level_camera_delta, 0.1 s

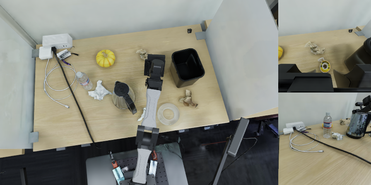R 93 996 457, 4 60 80, 100 1 -5, 62. Camera 1070, 1 95 30, 100 -1 0

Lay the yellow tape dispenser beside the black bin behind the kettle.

R498484486501500500501
